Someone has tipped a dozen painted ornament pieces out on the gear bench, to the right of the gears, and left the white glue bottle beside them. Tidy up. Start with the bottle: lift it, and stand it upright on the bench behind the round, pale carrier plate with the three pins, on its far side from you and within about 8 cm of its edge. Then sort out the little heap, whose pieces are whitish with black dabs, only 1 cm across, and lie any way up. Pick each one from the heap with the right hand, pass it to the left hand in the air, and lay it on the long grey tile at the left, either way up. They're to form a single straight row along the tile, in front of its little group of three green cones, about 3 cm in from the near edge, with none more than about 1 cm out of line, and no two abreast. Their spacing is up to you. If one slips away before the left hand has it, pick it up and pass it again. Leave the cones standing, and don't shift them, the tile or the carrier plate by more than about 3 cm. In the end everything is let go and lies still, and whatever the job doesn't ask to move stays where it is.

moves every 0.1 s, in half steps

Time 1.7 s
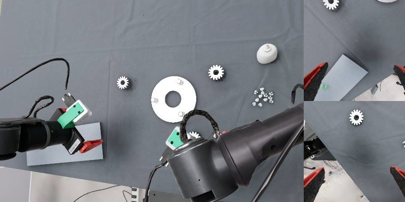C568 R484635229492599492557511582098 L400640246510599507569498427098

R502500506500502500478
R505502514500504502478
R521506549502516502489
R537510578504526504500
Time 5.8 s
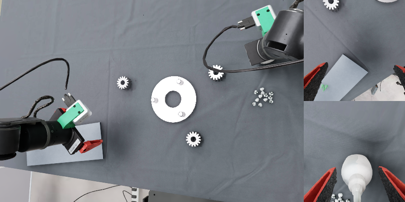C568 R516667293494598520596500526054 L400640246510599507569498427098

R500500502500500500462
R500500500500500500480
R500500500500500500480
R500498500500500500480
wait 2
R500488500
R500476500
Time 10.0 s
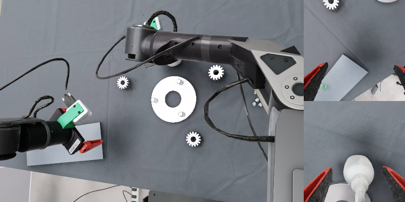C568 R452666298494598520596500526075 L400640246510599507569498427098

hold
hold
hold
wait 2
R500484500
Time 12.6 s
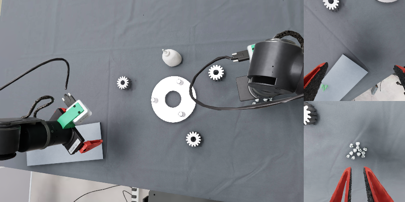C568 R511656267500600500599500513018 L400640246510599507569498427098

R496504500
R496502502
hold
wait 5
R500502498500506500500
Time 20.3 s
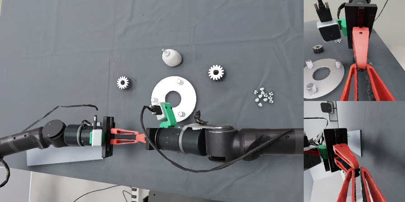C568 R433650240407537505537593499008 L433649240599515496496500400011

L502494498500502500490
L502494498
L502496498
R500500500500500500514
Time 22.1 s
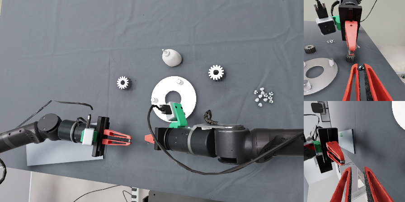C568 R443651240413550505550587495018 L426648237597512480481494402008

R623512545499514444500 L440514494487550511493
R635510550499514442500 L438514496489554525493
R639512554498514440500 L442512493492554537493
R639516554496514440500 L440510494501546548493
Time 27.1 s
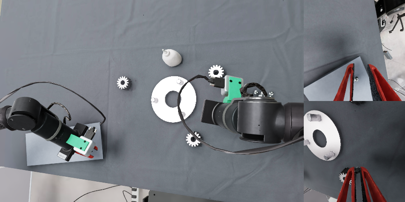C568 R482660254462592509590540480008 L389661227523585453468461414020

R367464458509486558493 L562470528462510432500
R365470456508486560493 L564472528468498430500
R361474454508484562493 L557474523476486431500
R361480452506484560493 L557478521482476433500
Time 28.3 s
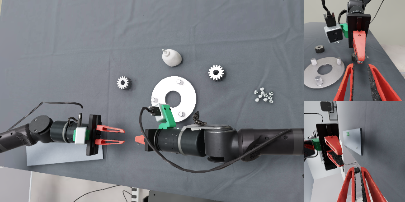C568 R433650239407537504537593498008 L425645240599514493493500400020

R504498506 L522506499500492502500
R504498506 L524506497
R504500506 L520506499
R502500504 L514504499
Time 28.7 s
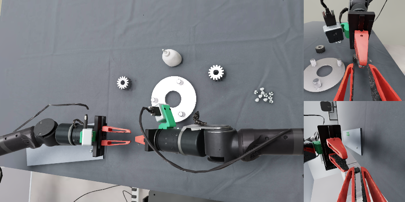C568 R433650239407537503537593498008 L428646240599514495495500400020

L504502500
hold
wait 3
L502504500
L506504500
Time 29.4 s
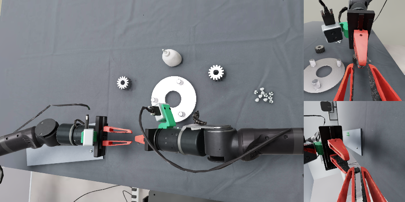C568 R433650240407537504537593499008 L429646240599514495495500400020

L516508497
L524510497
L520508495
L514504497
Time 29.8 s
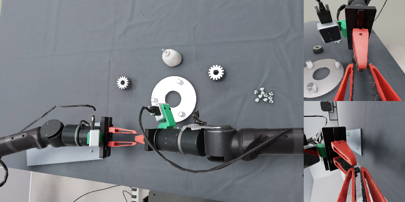C568 R433650240407537504537593499008 L432648239599514495495500400020

L506502500500500500480
L504500500500500500480
L502500502500498500491
L500500502500498500491
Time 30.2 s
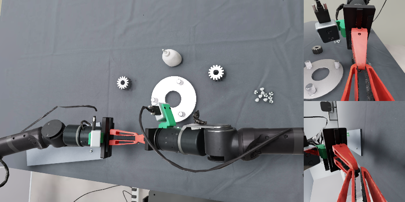C568 R433650240407537504537593499008 L433648239599514495495500400010

L500500502500498500491
hold
hold
R500500500500500500514
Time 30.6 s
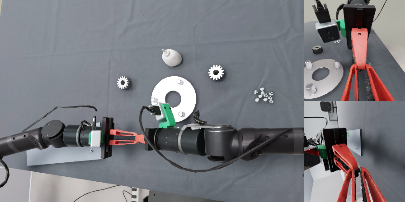C568 R433650240407537504537593499008 L433648239599514496495500400010

R500500500500500500511
R500498500500500500507 L500500500500500500493
L500498498500502500493
L500498498500502500493
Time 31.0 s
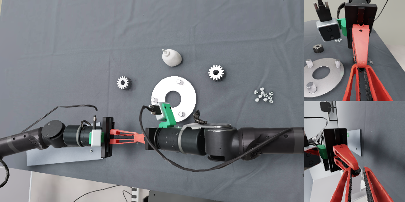C568 R433650240407538504538593499018 L433649240599515497497499400008

hold
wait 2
R502500500 L498500500
R504498500 L494498500
R516496501 L484498501
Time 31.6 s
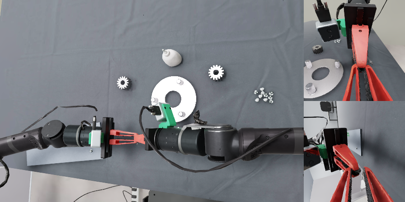C568 R433650240407537504537593499018 L433648239599514495495499400008

R526494502500502498500 L476498501500502500493
R551500513495508484500 L460504496496516500493
R567504522490512473500 L450510495492528500493
R599510540487518457500 L434518494489542511493
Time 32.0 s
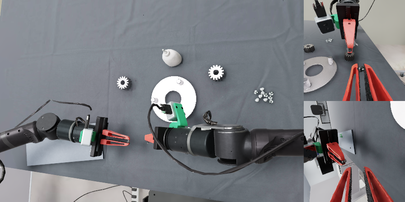C568 R443651241414550505550586490018 L424649236597513478479493402008

R621514551483524447500 L425522488487554519493
R634512558483528443500 L421522491492554537493
R636514560484530441500 L423522488495552550494
R634516560485530443500 L423518488506542562493
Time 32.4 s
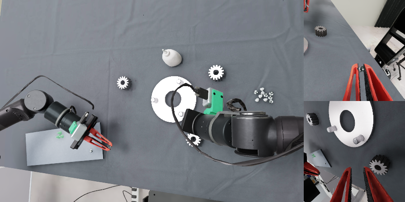C568 R469656249443582508575556466018 L407654232574537444450473417008

R632518558483532445500 L423520490512532571493
R632526558483534445500 L419514485523516579493
R632530558485534445500 L415516487533502582493
R617530549485532451500 L413512485545484580493
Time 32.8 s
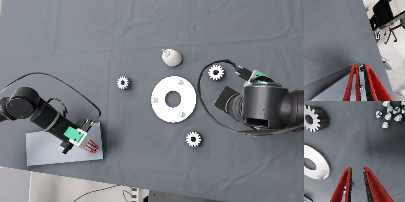C568 R493661257476597505581523445018 L393659229539574445462459417008

R603528542485528457500 L413514485557470577493
R564526530490518473500 L421512481560462561493
R535526520495512484500 L431512478559456547493
R512526507498506494500 L450516473538468528493
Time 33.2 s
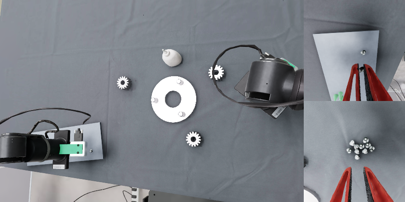C568 R508667264499600500574501433018 L376662229504600494506494400008

R502530500 L472518474519482513493
R498522498 L487522485508490506493
R498514498 L495524486
R498508500 L498518492
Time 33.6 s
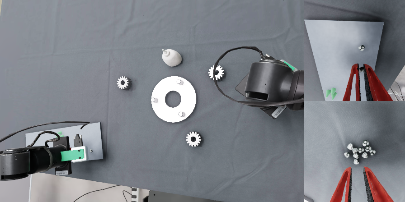C568 R508670263499600500573500432018 L373666227500600501512501401008

R500506502 L498512494
R498504502 L500508496
L500506496
hold
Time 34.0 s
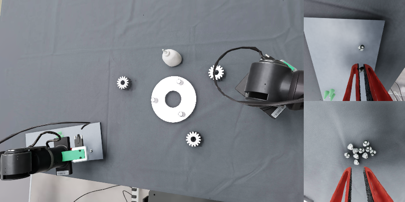C568 R508670264499600500573500432018 L373667226499600500513501401008

hold
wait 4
R500504500 L502506500
R500508500 L502514500
R500516498 L502524500
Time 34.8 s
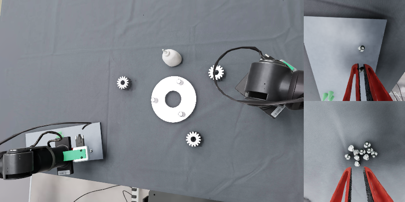C568 R508672264499600500573500432018 L372669226499600501513501401008

R500520496 L504528500
R498522496 L504522498
R498522496 L504512498
R500516496 L504506498500502500514
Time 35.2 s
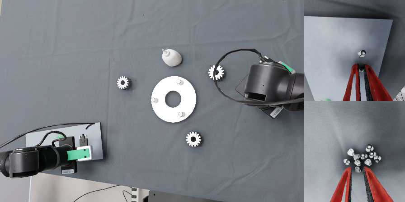C568 R508675264499600500573500432018 L373672226499600500513501401009

R500508496 L504502500500502500514
R500504500500500498482 L504502498500500500510
R500502500500500498482
R498502500500500500493
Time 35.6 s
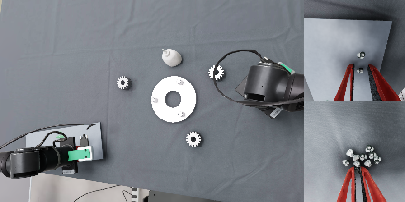C568 R508676264500600500574500432008 L373673226500600501512501401020

R498502500500500500493
R500502500500500500493
L500494500
L500490500
R500496498 L502476502498502498500
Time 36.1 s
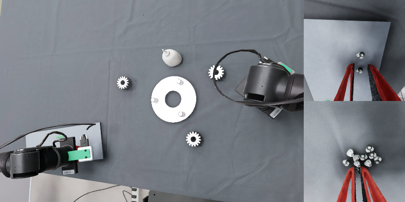C568 R508676264500600500574500432008 L373672226500600500512500401020

R500488498 L502462502496504498500
R496468498500498502493 L515460509481518489500
R494450498 L527464512467530480500
R470444496507492512493 L546466529456536461500
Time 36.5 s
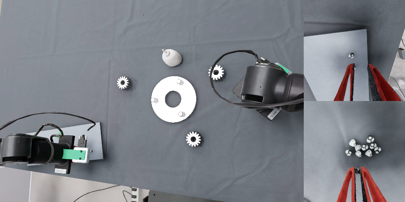C568 R505671262497600500575502434008 L378665224510597478493479403020

R449448489511484523493 L566466532445542445500
R412450473516476539493 L574466540450530431500
R390450464519470547493 L580466537455520422500
R375452457521466553493 L576466532465502420500
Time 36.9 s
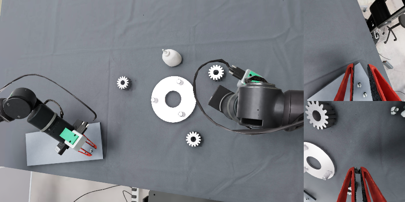C568 R485661258467594509580533450008 L393657229546567442454462420020

R369458454521466555493 L580470529473488419500
R369466446521466557493 L576474524484474427500
R366470444521466557493 L576474524492462432500
R364476440519468559493 L571472522503450446500
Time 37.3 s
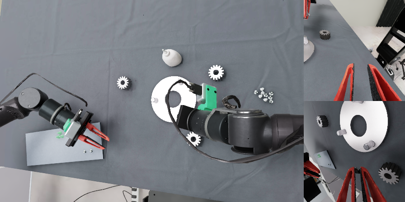C568 R462655251434574512570566474008 L407650235579531447451481415020

R362480440519468559493 L567476522508442457500
R383490447515474551493 L557474513512444473500
R397492454513480543493 L549480511511446487500
R434496468506488526493 L538486504508464496500
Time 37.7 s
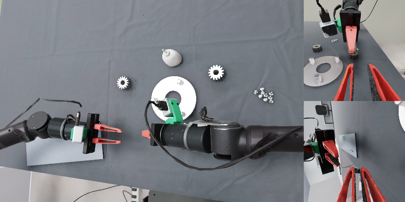C568 R438650243410543507543590497008 L422645240598514487487499401020

R465498478501494512493 L528498498502480500500
R485496491500498506493 L526504500500490500500
R498498500 L526508496
L520506497
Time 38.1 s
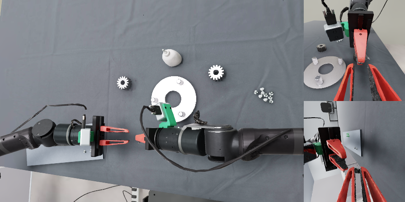C568 R433650240407537504537593498008 L427646240599515496496500400020

L514502497
L506502500
hold
hold
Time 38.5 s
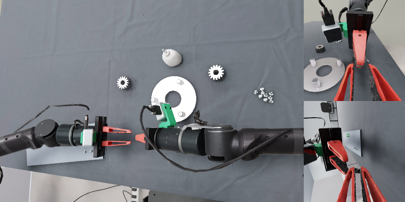C568 R433650240407537504537593498008 L428646240599514496496499400020

hold
L504502500
L506504500
L518506499
L526510498
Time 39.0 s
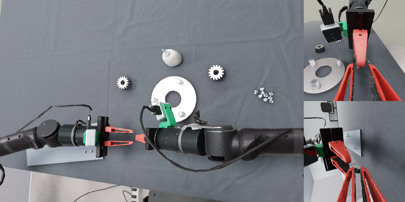C568 R433650240407537504537593498008 L431647240599514496496500400020

L522508497
L514506499
L504504502500500500480
L502502502500500500480
